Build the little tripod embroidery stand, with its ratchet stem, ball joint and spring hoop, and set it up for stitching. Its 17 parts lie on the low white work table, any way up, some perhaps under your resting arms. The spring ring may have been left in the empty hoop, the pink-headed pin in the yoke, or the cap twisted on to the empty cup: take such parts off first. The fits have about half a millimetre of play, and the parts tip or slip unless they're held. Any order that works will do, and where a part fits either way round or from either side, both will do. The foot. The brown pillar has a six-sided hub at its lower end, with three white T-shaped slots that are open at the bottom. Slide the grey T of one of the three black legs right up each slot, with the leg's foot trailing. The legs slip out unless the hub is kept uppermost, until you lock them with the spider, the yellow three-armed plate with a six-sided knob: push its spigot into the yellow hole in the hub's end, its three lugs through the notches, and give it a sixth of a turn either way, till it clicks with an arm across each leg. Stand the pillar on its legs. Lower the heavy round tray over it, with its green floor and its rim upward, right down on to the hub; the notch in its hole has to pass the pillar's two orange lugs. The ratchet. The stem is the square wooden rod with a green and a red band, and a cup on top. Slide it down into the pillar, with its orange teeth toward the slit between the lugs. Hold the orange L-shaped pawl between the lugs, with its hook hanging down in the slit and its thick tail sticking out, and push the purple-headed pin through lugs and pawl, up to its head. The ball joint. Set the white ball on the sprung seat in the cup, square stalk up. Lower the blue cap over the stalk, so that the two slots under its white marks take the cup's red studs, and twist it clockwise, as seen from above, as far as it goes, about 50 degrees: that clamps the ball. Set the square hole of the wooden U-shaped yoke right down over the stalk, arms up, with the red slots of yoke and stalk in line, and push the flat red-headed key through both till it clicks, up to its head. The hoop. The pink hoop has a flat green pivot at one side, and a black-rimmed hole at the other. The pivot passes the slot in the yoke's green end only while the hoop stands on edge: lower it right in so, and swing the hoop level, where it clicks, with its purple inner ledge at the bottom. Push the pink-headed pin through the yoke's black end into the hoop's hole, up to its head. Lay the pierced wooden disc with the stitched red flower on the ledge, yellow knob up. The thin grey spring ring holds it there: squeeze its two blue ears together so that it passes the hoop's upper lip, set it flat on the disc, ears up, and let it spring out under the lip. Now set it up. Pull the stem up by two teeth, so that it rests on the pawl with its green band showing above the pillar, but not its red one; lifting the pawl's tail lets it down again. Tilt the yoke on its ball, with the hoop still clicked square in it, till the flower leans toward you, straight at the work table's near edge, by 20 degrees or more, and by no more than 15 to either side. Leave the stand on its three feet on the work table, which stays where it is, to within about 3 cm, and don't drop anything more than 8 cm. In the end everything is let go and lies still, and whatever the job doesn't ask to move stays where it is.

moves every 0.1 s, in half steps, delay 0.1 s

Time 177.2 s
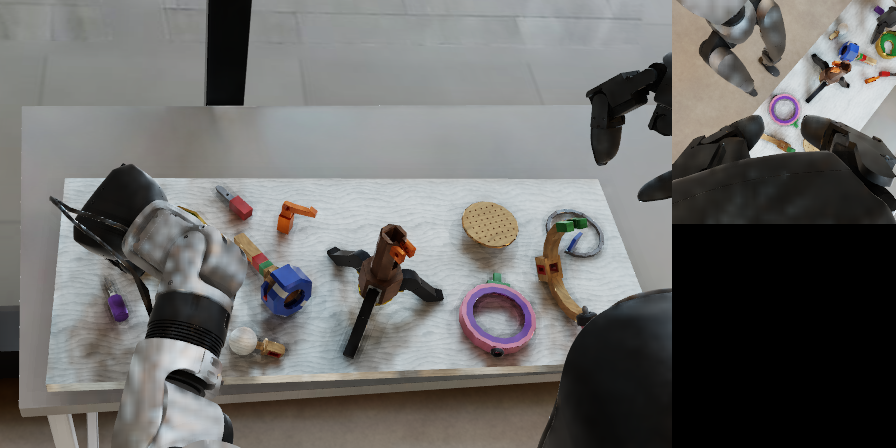C551 R572621366461589475427487567032e618614318 L481677384539586533434501575088e486648317

L500506504
hold
hold
L500502500500498500460
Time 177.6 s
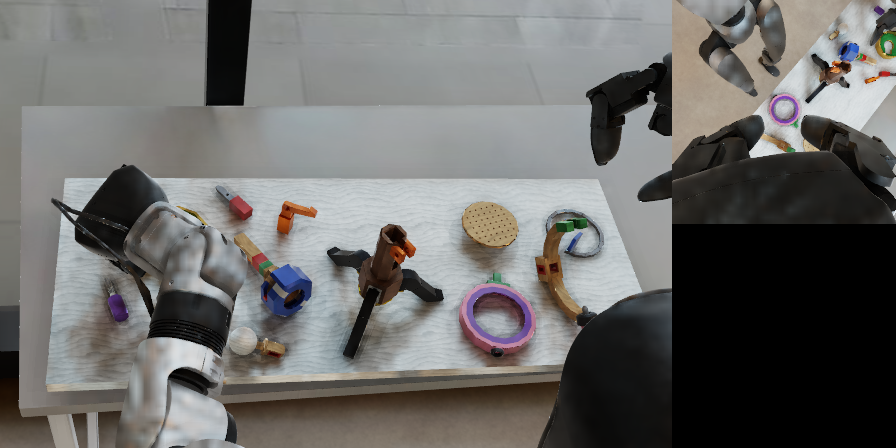C551 R572621366461589475427487567032e618614318 L481677384539586533434501575088e487648317

L500502500500498500460
L500502500500498500460
L498502498500498500460
L498502498500500500460
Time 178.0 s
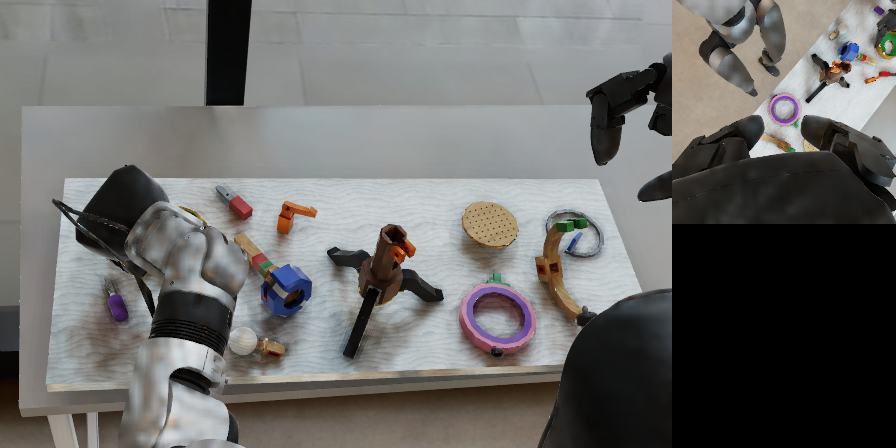C551 R572621366461589475427487567032e618614318 L481677385538586534434500575071e487648317

L500502498500500500460
L500494498
L498488498
L500478500
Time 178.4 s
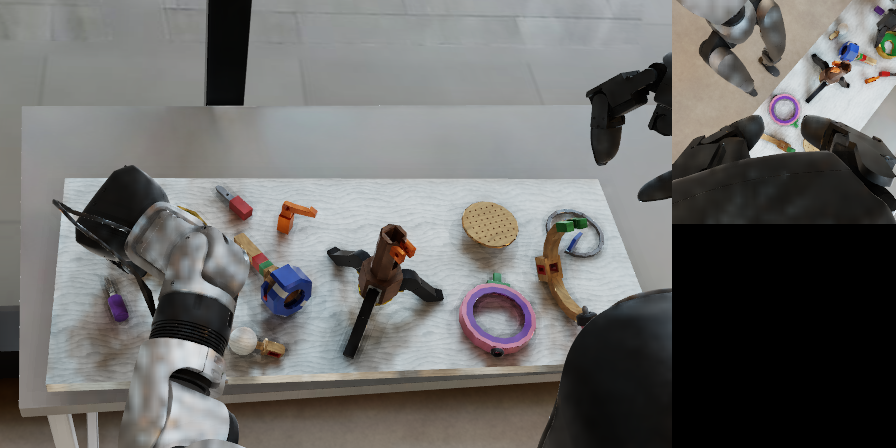C551 R572621366461589475427487567033e618614318 L481677384539586533433501575071e487648317

L498470502
L498458504
L499446506
L499458506
